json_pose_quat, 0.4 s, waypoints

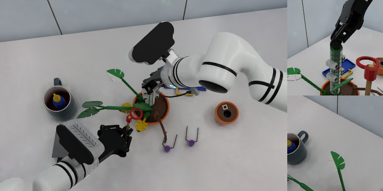R 447 -33 218, 35 28 -89, 63 -78 0, 18. L 340 35 165, 53 -63 -57, -76 -65 1, 5. Camera 102 23 1030, 35 -4 -94, -11 -99 0
{"right": {"position": [0.447, -0.033, 0.218], "rotation": [0.076, -0.917, -0.326, -0.219], "gripper": 0.018}, "left": {"position": [0.340, 0.035, 0.165], "rotation": [0.200, 0.805, -0.370, 0.419], "gripper": 0.005}}

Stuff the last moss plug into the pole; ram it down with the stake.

{"right": {"position": [0.446, -0.033, 0.216], "rotation": [0.076, -0.917, -0.325, -0.217], "gripper": 0.000}, "left": {"gripper": 0.000}}
